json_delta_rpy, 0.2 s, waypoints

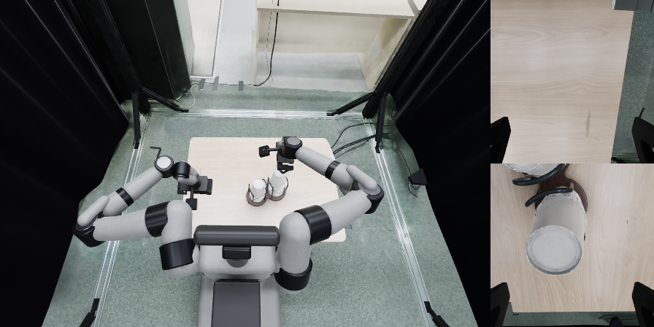R 441 -185 257, 0 0 -100, 100 0 0, 89. L 306 178 232, 1 0 -100, 0 100 0, 89. Camera -151 -11 1262, 50 -1 -86, 1 -100 2

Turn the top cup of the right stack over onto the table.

{"right": {"position": {"x": -12.9, "y": 6.7, "z": -36.2}, "rotation": {"roll": 0.1, "pitch": 0.3, "yaw": 0.4}}}
